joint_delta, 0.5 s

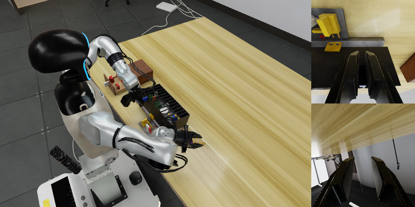R joints -76 -68 130 -29 -68 63 54, 325 -234 120, 81 -33 -48, 47 86 21, 27. L joints -79 53 -95 -31 24 5 -69, 232 71 83, 23 1 -97, -6 100 0, 8. Camera -16 -480 790, 33 56 -76, 86 -51 0

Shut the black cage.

R500500500500500500500501 L529479481514525518515493
